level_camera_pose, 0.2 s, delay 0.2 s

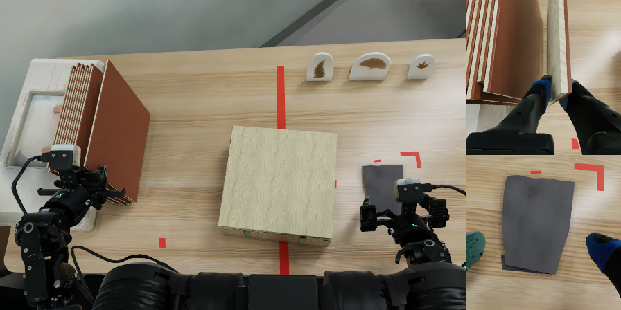R 253 884 245, -2 67 74, 100 -3 6, 94. L -338 724 275, 10 65 76, 100 -7 -6, 5. Camera 928, -10 92 38, 99 11 0
R563721311498567574600497506094 L416681319510565576600493494005

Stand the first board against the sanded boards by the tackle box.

L413687319510565576599492494000
